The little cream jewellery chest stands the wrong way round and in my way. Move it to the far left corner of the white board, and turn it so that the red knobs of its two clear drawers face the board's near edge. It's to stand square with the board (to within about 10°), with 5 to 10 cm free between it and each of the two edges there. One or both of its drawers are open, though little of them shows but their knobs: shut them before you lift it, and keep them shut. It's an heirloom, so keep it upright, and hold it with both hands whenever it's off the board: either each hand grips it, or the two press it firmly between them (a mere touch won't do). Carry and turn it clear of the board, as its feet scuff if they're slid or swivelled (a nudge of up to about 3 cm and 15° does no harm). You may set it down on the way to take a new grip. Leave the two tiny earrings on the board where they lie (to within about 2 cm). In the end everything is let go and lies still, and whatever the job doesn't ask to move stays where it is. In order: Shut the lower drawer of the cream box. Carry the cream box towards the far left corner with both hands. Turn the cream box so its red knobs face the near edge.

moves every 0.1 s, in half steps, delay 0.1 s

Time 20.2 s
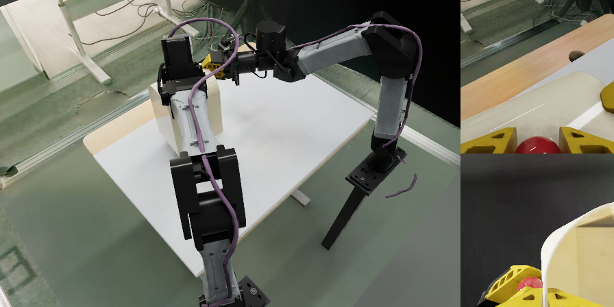C553 R479642422401505488506600496002 L470641415490550586599495514023

R454490457507508512499 L457484457514510512490
R468496472507506512499 L472488471515510513490
R478498481509504515499 L481490482517508515490
R487498490511502517499 L490488490518506517490
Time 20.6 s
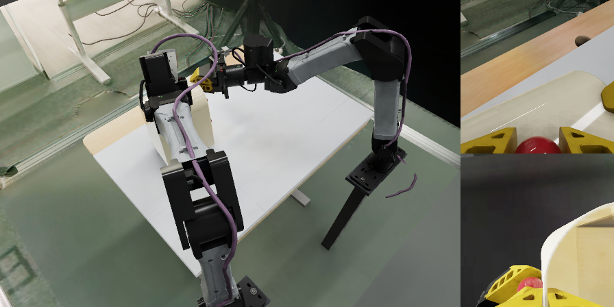C553 R473648416401508491509600495002 L463647409494551586599493511023

R494510492509500515499 L494500492515504516490
R498518491505500514499 L500506493513504513490
R501524492503500510499 L502514493509504511490
R503530490500500507499 L504522492505504506490
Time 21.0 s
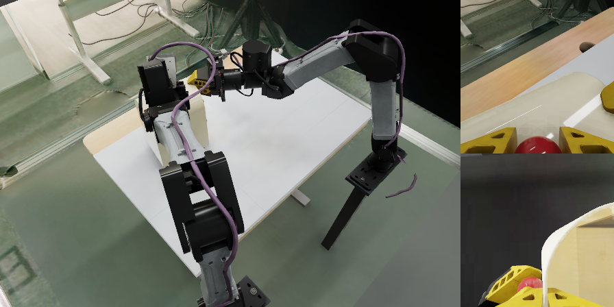C553 R471649416400503493503600499002 L462648409493546589599497510023

R503538490 L503528490
R503544490 L504536489
R503552488 L504544489
R503558488499496496499 L505552486
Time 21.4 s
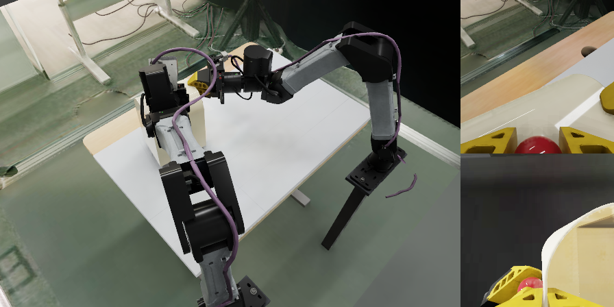C553 R471651416400499494499600500002 L462649410492542591600500509023

R503564488498496494499 L505560486493500498490
R503564485498494491499 L505558486490500497490
R503564485500494490499 L503558485488500497490
R503536485500496487499 L505532484486500495490
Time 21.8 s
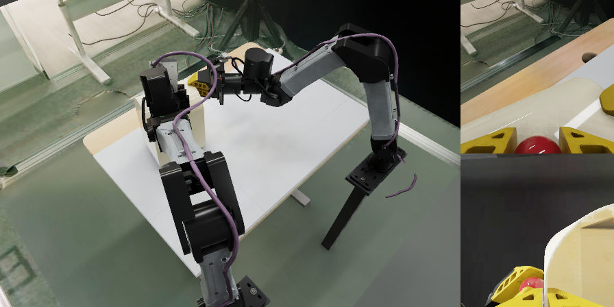C553 R471651417400495494495600499002 L462649410492538592600501509023

R505510486499496486499 L505506484486500495490
R505512486499496486499 L505506484486500495490
R503514485499494486499 L506508485486500495490
R503514488500496490499 L505508486490500497490
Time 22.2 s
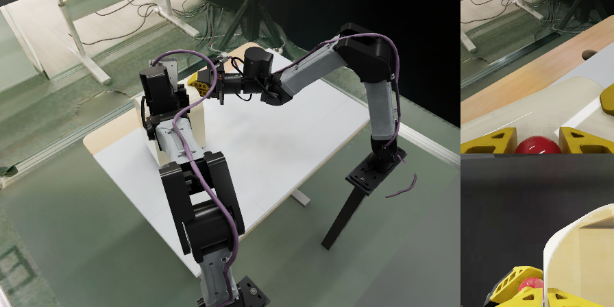C553 R471651416400497494497600499002 L462649410492540591600500509023

R503514488500496493499 L505508486492500496490
R504512489500496493499 L506508488493502498490
R504512489500496493499 L506508488493502498490
R503512488500496493499 L506508488493500498490
R503512488500496493499 L506506488493500498490
R504512489500496493499 L506506488493500498490
R504512489500496493499 L506508488493500498490
R504512489500496493499 L506508488493500498490
R503512488500496493499 L506508488493500498490
R503514488500496493499 L506508488493500498490
R502508493500496493523 L504510492
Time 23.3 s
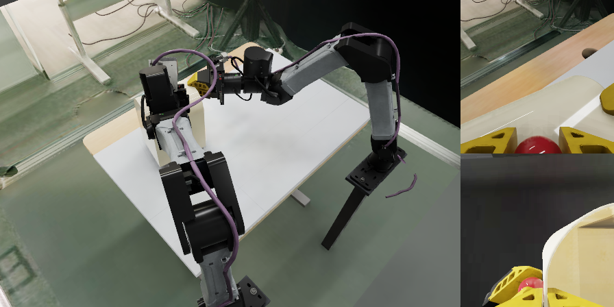C553 R471651416400498494498600499002 L462649410492541591600500509023

R500502497500496493523 L502512496497500500490
R513496500501496494517 L500514497
R522478503 L500514500500500500490
R544476504 L500512500
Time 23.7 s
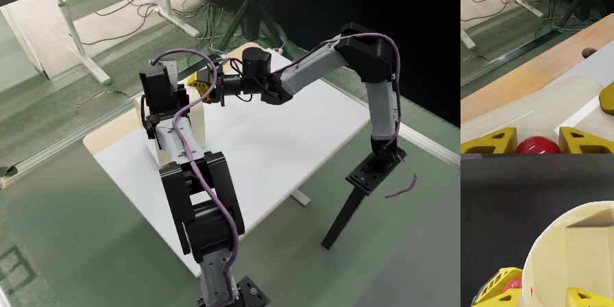C553 R471653416400503494503600499023 L462649410492541591600500509023

R555476503 L500512500
R556476507501498504500 L500512500
R549474508500498507500 L500512500
R542474505500498507500 L500510500
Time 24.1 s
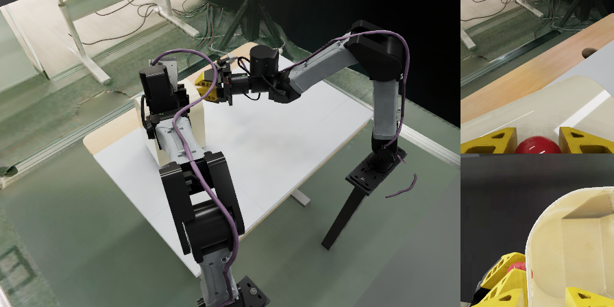C553 R477653416400504493505600498023 L462649410492541591600500509023

R540474502502498509500 L500510500
R536470505502498509500 L500508500
R534468504503498510500 L500508500
R532468506503498510500 L500508500
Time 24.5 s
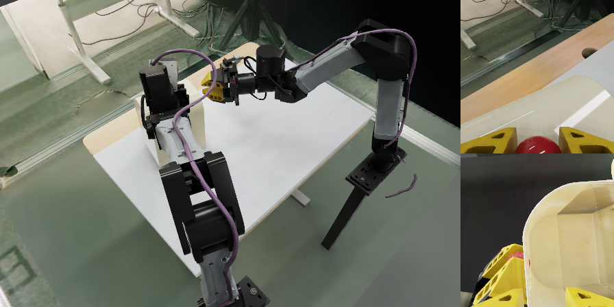C553 R481653416400506493506600498023 L462649410492541591600500509023

R532470506503498510500 L500506500
R531470504503498510500 L500506500
R524470502503498510500 L500506500
R518468501503498510500 L500506500
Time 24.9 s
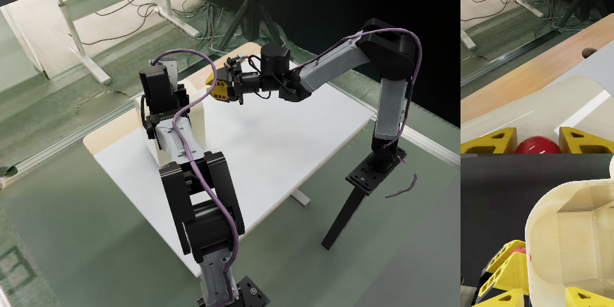C553 R484653417400506493506600498023 L462649410492541591600500509023

R515470503503498510500 L500506500
R515472503503498510500 L500506500
R515472503503500510500 L500506500
R515472503503500510500 L500506500
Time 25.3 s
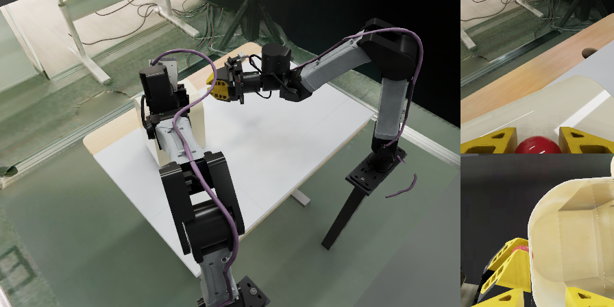C553 R484653416400506492506600498023 L462649410492541591600500509023

R515472503503500510500 L500506500
R515472503503500510500 L500506500
R515472503503500510500 L502506499
R515472503503500510500 L502506499
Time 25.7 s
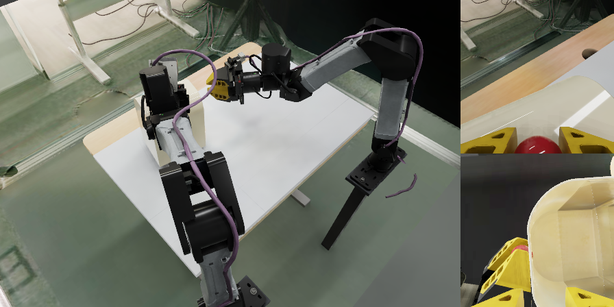C553 R484653416400505492506600498023 L462649410492540591600500509023

R511474504503500510500 L502506499
R507480502502498509500 L502506499
R503492500 L502506499
L502506499
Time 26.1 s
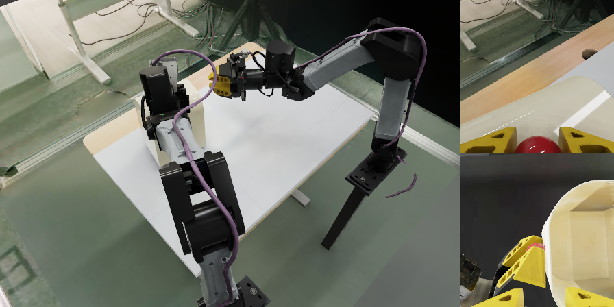C553 R486649417400501493501600500023 L462649410492540591600501509023

L500506500
R500504500 L499506498
R500506500 L499506498
R500506500 L500506500
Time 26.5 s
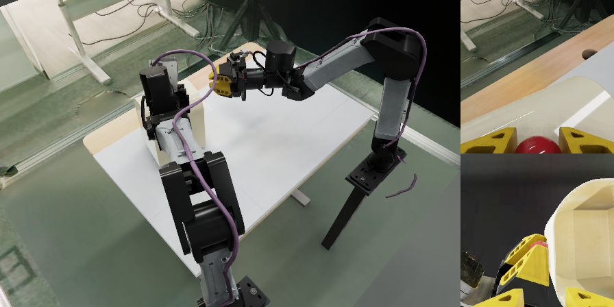C553 R486648417400500492500600500023 L462649410492540591600501509023

R500506500 L502506499
R500506500 L502506499
R500506500 L499506498
R500506500 L499506498
R500504500 L500506500
L502506499
L502506499
L500506500
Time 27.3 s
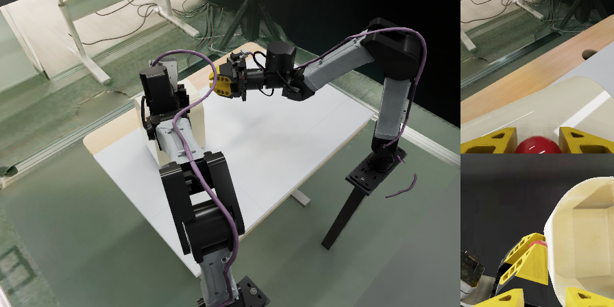C553 R486649417400500492500600499023 L462649410492540591600501509023

R498502501499502498506 L499502498497500500520
R498502501499502498506 L499498498497500500520
L499480496497500500518
L500462493
L500440480
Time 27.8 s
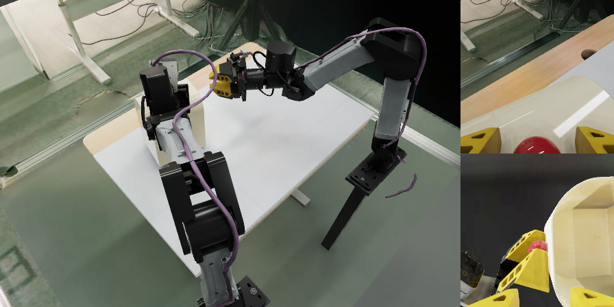C553 R486649417400500492500600499029 L462649410492540591600500509042

L501418469
R500504500500496497500 L506402452504496502500
R501504502500492497500 L510384437508492504500
R503504508500478500500 L513392442514478505500
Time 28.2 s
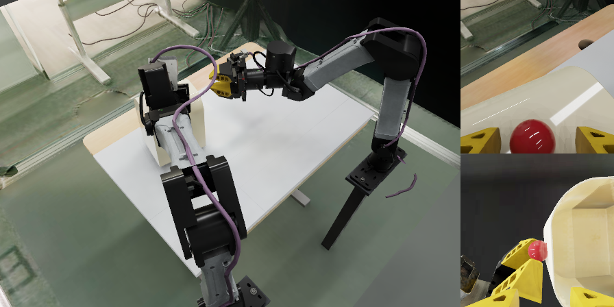C553 R486649417400501491501600499029 L463646406493545589600499509042

R507504512500464500500 L514416449514464505500
R505504514500454500500 L514456462510452503500
R503506508500446500500 L516480472507448502500
R506510498500440500500 L504482476510442503500
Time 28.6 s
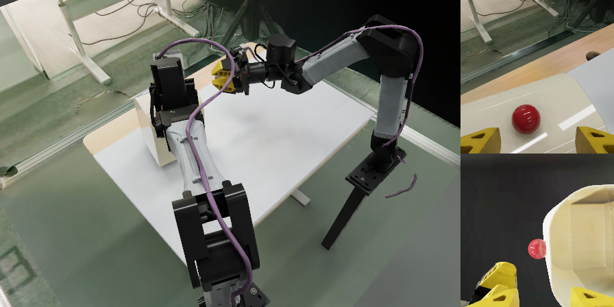C553 R488649421402500479501600498029 L467638399480543588598500522042

R507512492500438500500 L495470474514438505500
R504516489499438498500 L489460476520436507500
R502514486499438498500 L486456478523436507500
R492512476499452498500 L476462486522448506500
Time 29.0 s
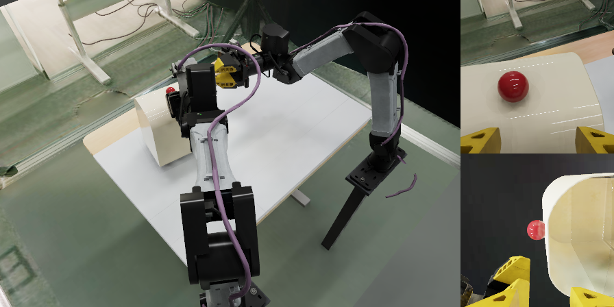C553 R488650423411499455500600498029 L472643398459544580590503544042

R486512473500466497500 L468468494518462504500
R485512471500480497500 L466480501515474503500
R480512477500486497500 L474486505511482501500
R476516476499488498500 L479484506511486501500
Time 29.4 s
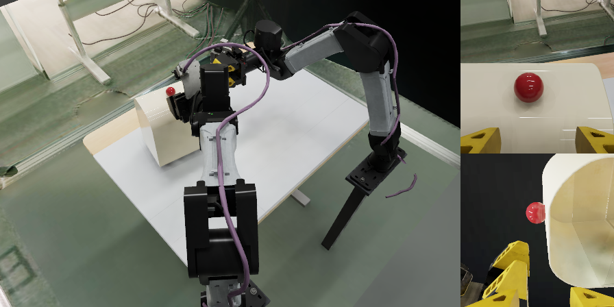C553 R487649421418498443500600498029 L470643397447540575582503557042

R474518480498490497500 L482482506511488501500
R475518481498492497500 L482482506510490503500
R477512483499494498500 L483482508510490503500
R479508486 L484482505510492503500
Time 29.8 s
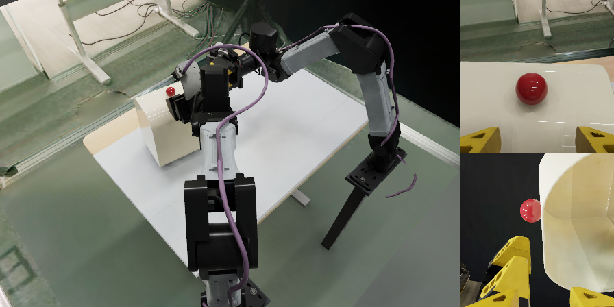C553 R485651419420499440500600497029 L469645399445539573580502559042

R481510489 L484480502508492501500
R485512494 L486476501508494501500
R486512495 L487474500508494501500
R488512494 L487474500508494501500
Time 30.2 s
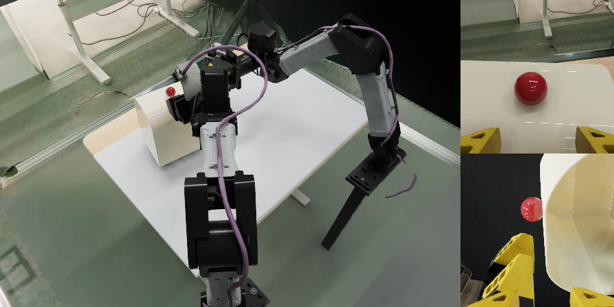C553 R484650417421498439500600498029 L469646399444539573580502560042

R488512494 L487474500508494501500
R488510494 L487474500508494501500
R488512494 L487474500508494501500
R488512494 L488476501507494502500
R488512494 L493476500507496502500
R488512494 L496478501506498501500
R488512494 L497480502
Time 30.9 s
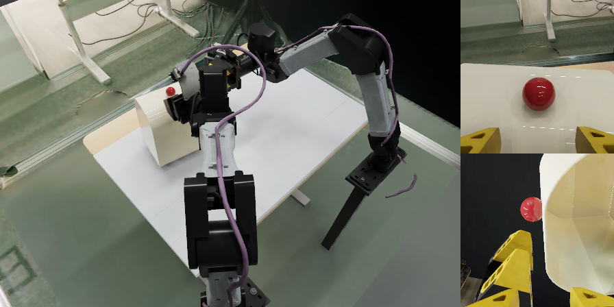C553 R484650417421498439500600498029 L468645399442538572579502562042

R489510496 L498482501
R493506498 L498482501
R497500500 L500482503
L500480503
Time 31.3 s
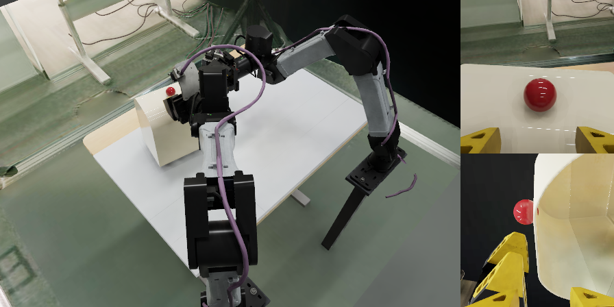C553 R482652417421499438501600497029 L467645399442538572578502562042

L500482503
L500480503
L500482503
L500482503
L500480503
L500480503
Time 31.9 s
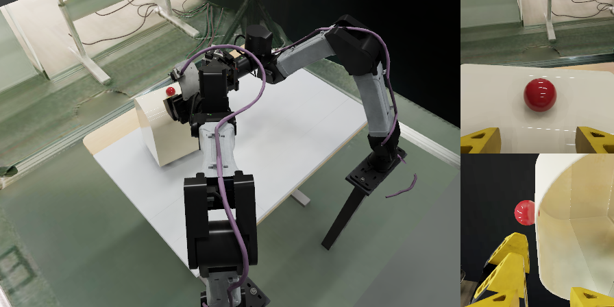C553 R482652417421499438501600497029 L467645399442538572578502562042

R488498494 L489488516
R476496488 L478496530
R479498489 L479496529
R477502490 L482498532
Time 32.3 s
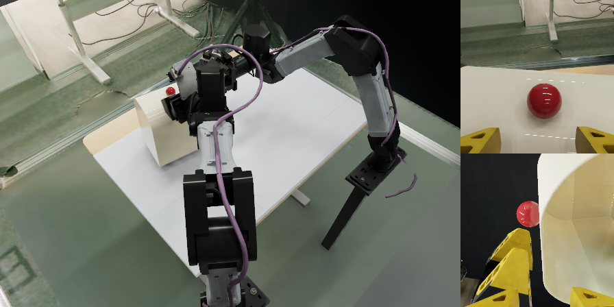C553 R480651415422499437500600497029 L465646400441538571577502563042

R478504494 L489492531504506502500
R476502498502506499500 L487488535507506502500
R482502499 L492486529506506501500
R483500501 L495486526504508502500
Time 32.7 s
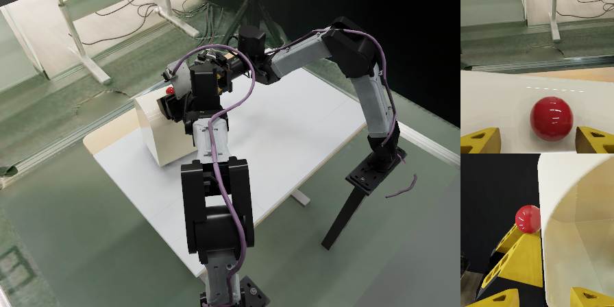C553 R477650413423499436501600497029 L462649404440538571577501564042

R484502502 L497488522504508502500
R483502501 L496490524502506503500
R484504499 L494492525501506502500
R484504499 L494494525501506502500
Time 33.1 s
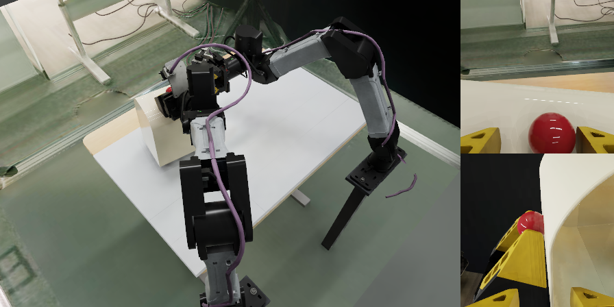C553 R476650412423499437501600497029 L460649406441536572577500564042

R484502499 L493498523500506500500
R487502503 L497498520498506501500
R491502505 L501498514498506501500
R494504505 L503498510498506501500
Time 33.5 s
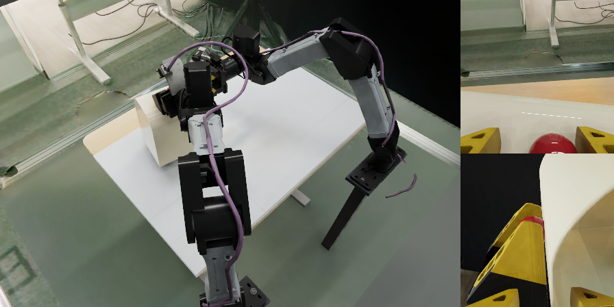C553 R474650411423499437502600497029 L458648408440536572577500564042

R496504505 L505498509498506501500
R496504505 L505498509498506501500
R496504505 L505498509498506501500
R496504505 L505498509498506501500
R496504505 L505498509498506501500
R496504505 L503498508
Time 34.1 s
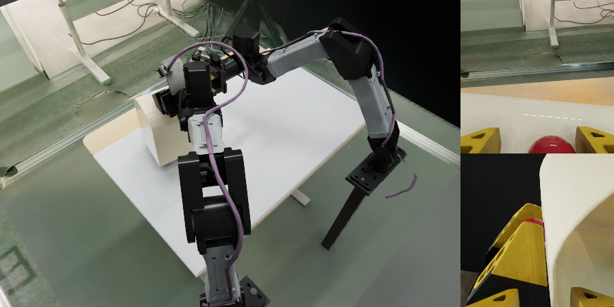C553 R474650412422500437502600497029 L458649408441536572577501563042

R498504504 L504498505
L502498503
L502498503
hold
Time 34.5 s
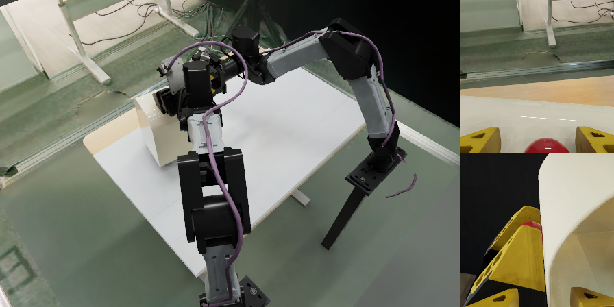C553 R473650412422500438501600498029 L459649409442536573579501562042

hold
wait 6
R500500500500500500471 L500498497500500500460
R499500498500502500471 L500498497500500500460
R499500498500502500488 L500500497499500498478
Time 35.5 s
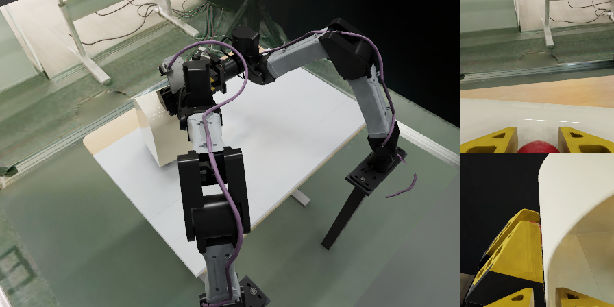C553 R473650412421500438501600499007 L459648409443536574579500561023

R499500498 L500500497500498500477
R498488497498500501500 L499482498504498502477
R498474497499500506500 L497466500510498503490
R500454497502502509499 L497442502515498503490
R500434497503502513499 L495416504521498504490
R501406494503504513499 L496388501521500504490
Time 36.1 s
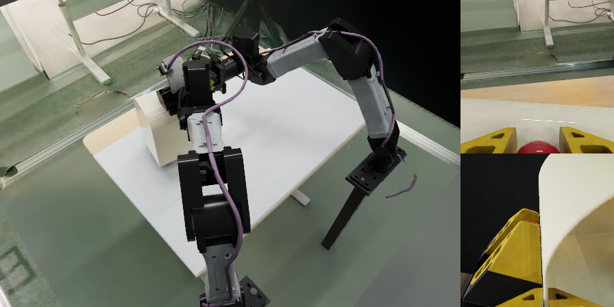C553 R473650412421500438500600499002 L459648409443536574579500561024

R501380492504506515499 L496362501522502506490
R503374485505516514499 L498358497522512506490
R504376476507522515499 L498362491523520507490
R502396460504534515499 L498384481522532509490
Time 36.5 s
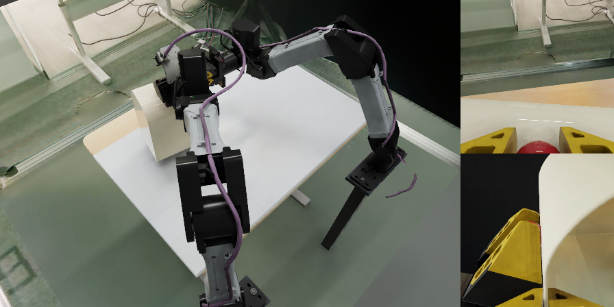C553 R472643413419499441500600498002 L458641410446537575581501558024

R499414450501542514499 L497406477519540508490
R498432448501550514499 L500426477518548507490
R496440445501552514499 L499440476518552507490
R494446446501554514499 L500446474516554508490
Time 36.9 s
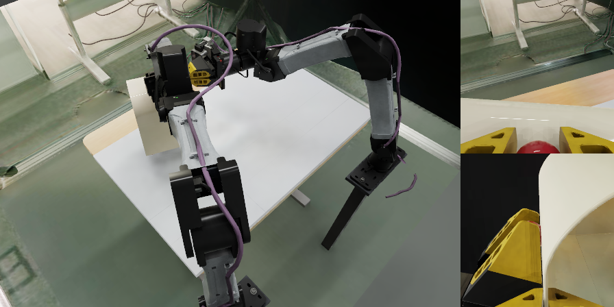C553 R471638407409500459501600498002 L456636408462538584591500541024

R494444449502556516499 L504444476517556509490
R493440452503558518499 L507442477517556509490
R495440451505558516499 L509442475519558511490
R495442454505558516499 L512442476517558509490
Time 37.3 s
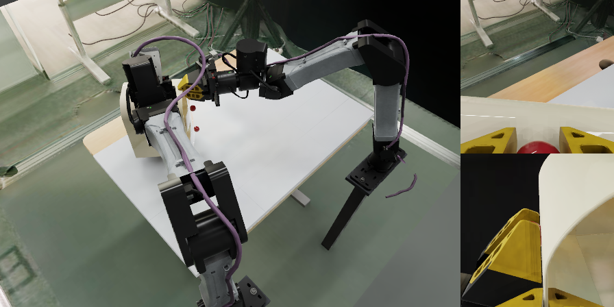C553 R467640399401503485503600497002 L453639404486541590599498516024

R495444458504558515499 L514444479517560509490
R493446465505558514499 L514446482518562507490
R488450469506560511499 L511450484516564505490
R479456466506558511499 L504456479515562503490
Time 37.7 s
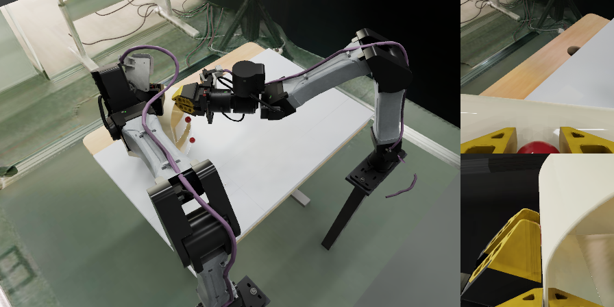C553 R465640391401503514503600498002 L452638400511540591599497489024

R476466463505558509499 L503464475512562503490
R478476461504556505499 L504474469510560500490
R479484460502556503499 L507480467509560498490
R482496461504552502499 L509494465508554497490
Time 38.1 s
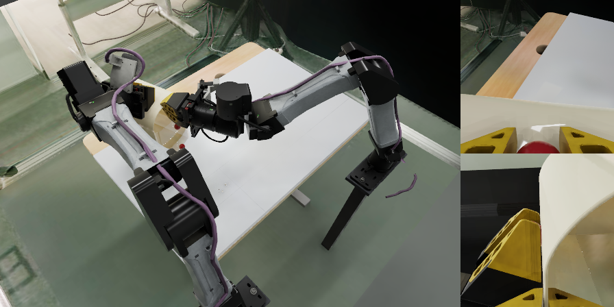C553 R459639385409501541501600499002 L449637397537538585592499461024

R485510461503548500499 L510506464506550495490
R493522468503536500499 L513520465504540495490
R498528471503528498499 L516526468502532493490
R506534475503516498499 L518530471502520493490
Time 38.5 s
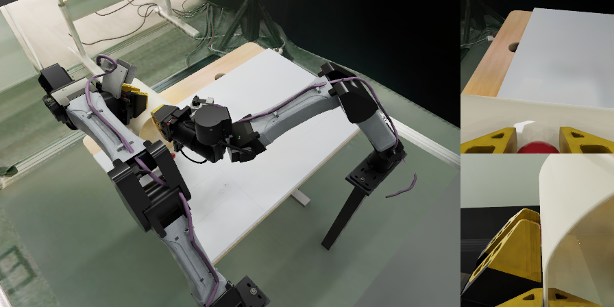C553 R454643381421500561500600500002 L448641395555538575581500441024

R505534481504508499499 L513532475504512492490
R506528488 L510526480504506492490
R504526492 L508522484504502492490
R505520494 L507516487505502494490
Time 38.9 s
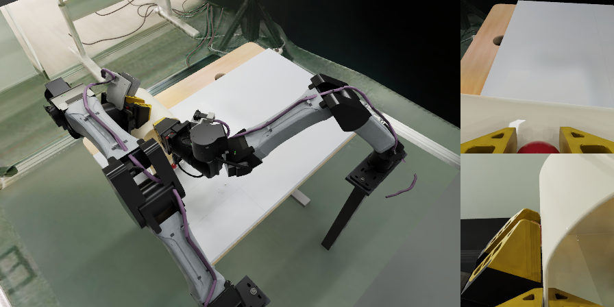C553 R455650379425501566501600500002 L449648394560538571577499436024

R504524495 L506520488504500495490
R502532496 L504530489502500493490
R502540499 L502538493501500494490
R498548501 L501546494498500494490
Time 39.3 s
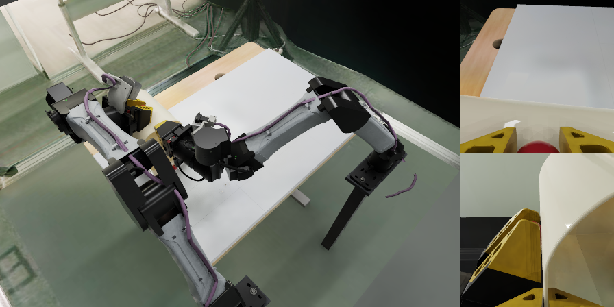C553 R455651378424498565500600502002 L449648393560535572577501436024

R498556501 L501556494496500495490
R498556501 L501556494494500495490
R498556501498498494499 L499556496492500496490
R497528502497498492499 L499530498492500496490
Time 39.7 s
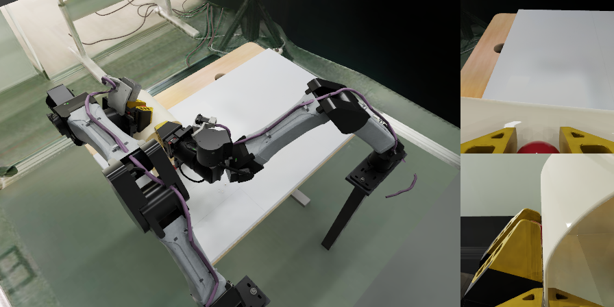C553 R455651378424496565498600503002 L450648392560533573577502436024

R497502502497498492499 L499502498491500495490
R497502502497498492499 L499504498491500495490
R497504500498498494499 L499504496492500496490
R500506500500498493499 L501504492495500496490
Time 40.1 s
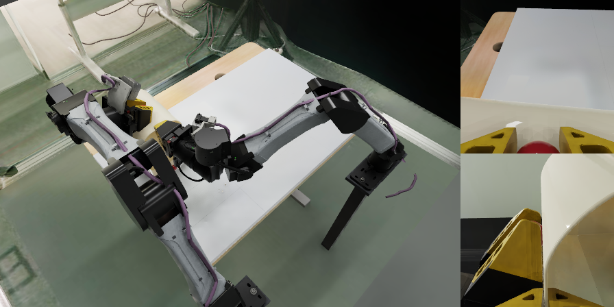C553 R455651378425497566499600502002 L449648393560534572576501435024

R500504500500498493499 L502504493495500496490
R500504500501498494499 L501504494495500496490
R500504500501498494499 L500502493496500495490
R500504500501496494499 L500502493496498495490
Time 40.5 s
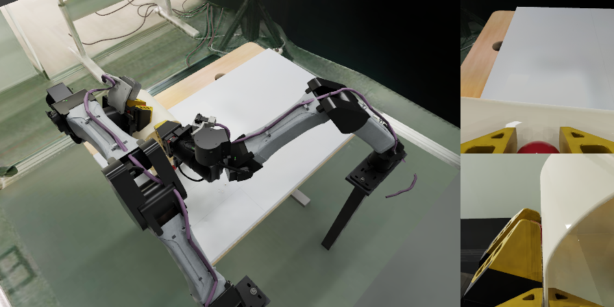C553 R455651378425498566499600502002 L449649393561535572576501435024

R500504500501496494499 L500502493496498495490
R500504500501496494499 L500502493496498495490
R501504502501498494499 L501504492496498495490
R501504502501498494499 L501502492496498495490
R501504502501498494499 L501504492495498494490
R501504502501498494499 L501504492495498494490
R500502500501498494523 L501506494498500497490
R500498497501498494523 L500510497
R508494491499498496517 L502512499499500498490
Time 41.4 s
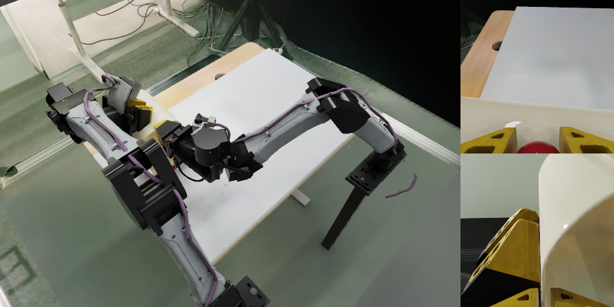C553 R455652378425499566501600502015 L449649393561535572576501435024

R518486484 L500514500
R532480473 L500512500
R540474464498498507500 L500512500
R539474462498498507500 L500512500
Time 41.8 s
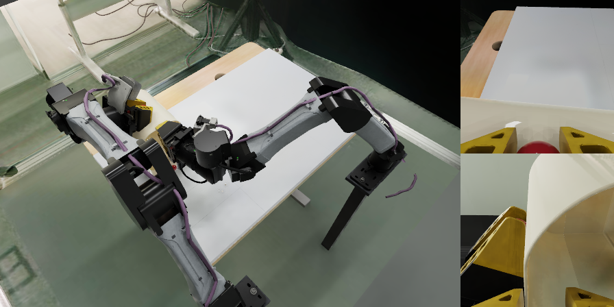C553 R457653377424502565505600503023 L449649393561535572576501435024

R537472469497500510500 L500510500
R534464482496504511500 L500510500
R530456490495504514500 L500508500
R528452491495504514500 L500508500
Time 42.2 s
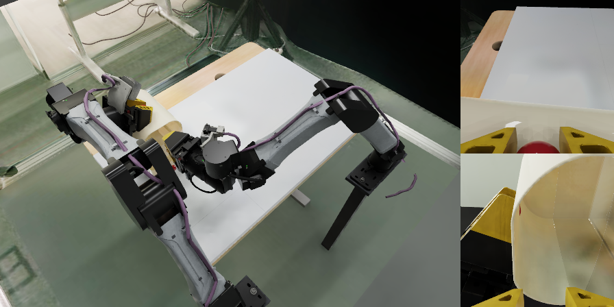C553 R461655371423503563508600505023 L449649393561535572576501435024

R525454490495504514500 L500508500
R525458490495504514500 L499508498
R524460489495504514500 L500506500
R524462492496504511500 L500506500
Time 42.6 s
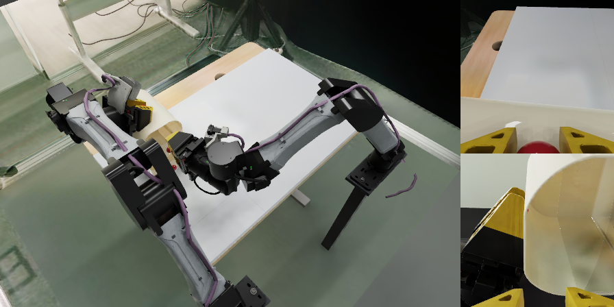C553 R464654369423502564506600504023 L449649393561535572576501435024

R521460494496504511500 L500506500
R516460498496504511500 L500506500
R513462500496504511500 L500506500
R511466501496502511500 L500506500
